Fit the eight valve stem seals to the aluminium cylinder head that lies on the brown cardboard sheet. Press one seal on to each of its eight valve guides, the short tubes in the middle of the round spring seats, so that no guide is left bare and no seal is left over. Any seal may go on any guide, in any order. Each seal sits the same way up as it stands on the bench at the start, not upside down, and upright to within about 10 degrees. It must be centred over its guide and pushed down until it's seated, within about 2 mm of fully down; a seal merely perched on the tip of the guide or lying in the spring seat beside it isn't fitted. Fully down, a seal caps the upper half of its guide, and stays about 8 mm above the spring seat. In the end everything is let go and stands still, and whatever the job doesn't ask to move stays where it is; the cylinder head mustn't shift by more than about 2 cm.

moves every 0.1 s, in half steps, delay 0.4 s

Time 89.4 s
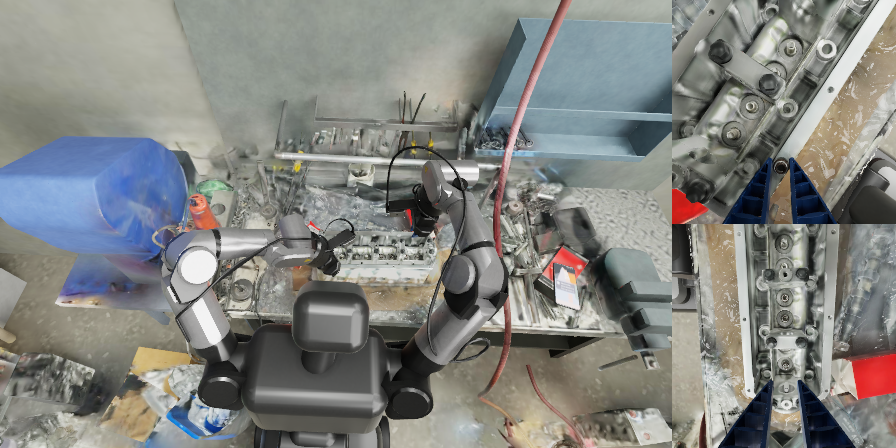C558 R560738394487599500500500600020e573673330 L501764380535591524556500417017e425671338

L502450502502492500500
L502420502502486500500e486488480
L487398512504478498500e474486471
L468394518502472498500
L452404524502468498500
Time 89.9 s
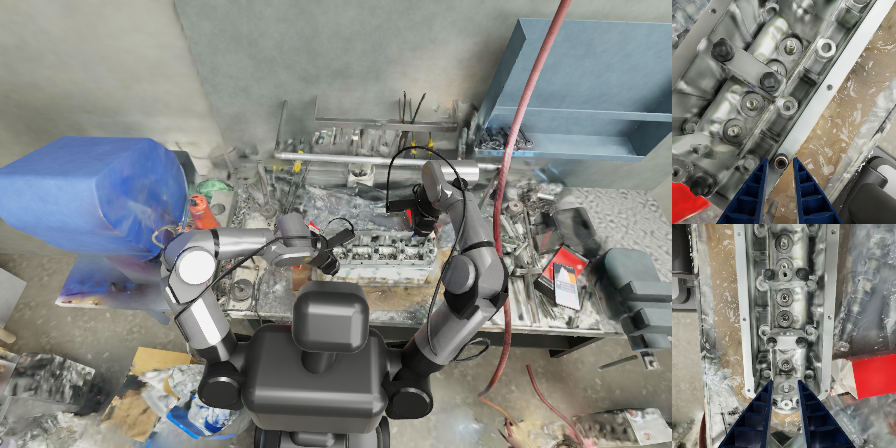C558 R560738394487599500500500600020e573673330 L500762379534591523557500418020e424670337

L447416526504468498500
L466454516502482500500
L493484505
hold
hold
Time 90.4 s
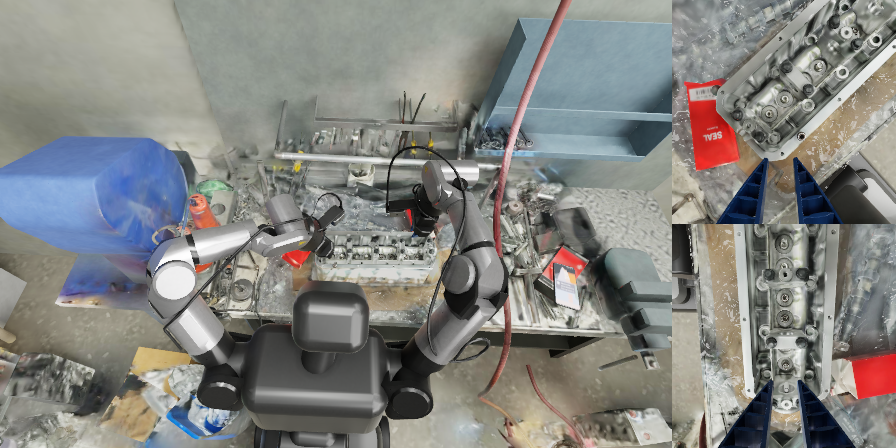C558 R560738394487599500500500600020e573673330 L492739383527591531575500434020e419667330

hold
L496510521500492496500e503504508
L482544575497476492500e509514529
L451592636495456491500e521530560
L408638676497440490500e525548580
L364670685502436496500e524564586
L332682662505442506500e524574586
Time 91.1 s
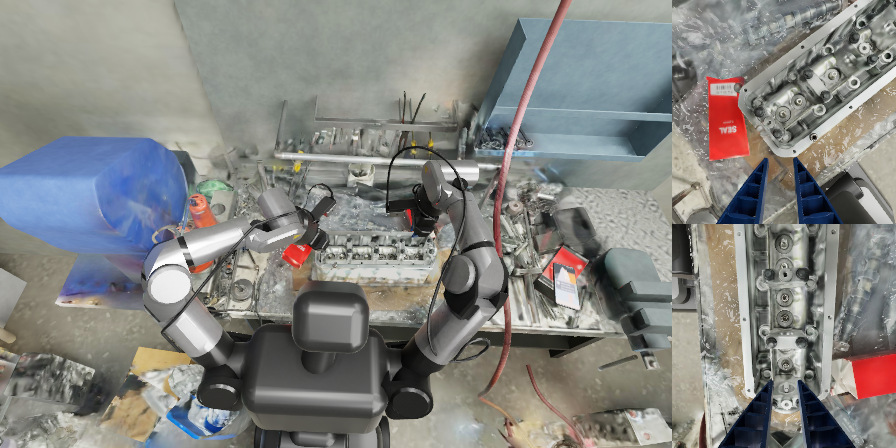C558 R560738394487599500500500600020e573673330 L489737388527590534581498442020e418667330

L327668625507454511500e519576574
L350634582508470513500e512568555
L404582541503484510500e506544534
L461532515500494504500e504518514
L495504507
